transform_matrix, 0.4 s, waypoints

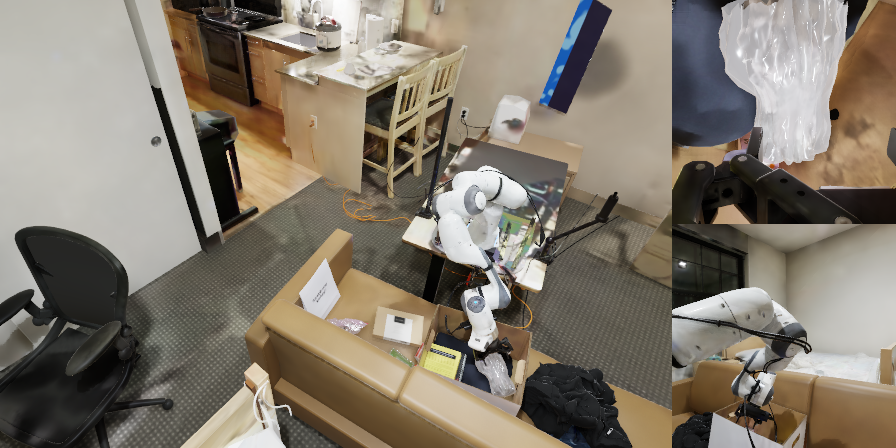R 535 224 194, -5 45 -89, -51 75 41, 88. Camera 1578 46 1680, -65 -36 -66, -48 87 0
matrix: -0.857 -0.513 -0.054 0.535 -0.480 0.753 0.450 0.224 -0.190 0.412 -0.891 0.194; gripper: 0.088

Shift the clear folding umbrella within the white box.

matrix: -0.869 -0.494 -0.022 0.551 -0.454 0.780 0.431 0.222 -0.196 0.385 -0.902 0.177
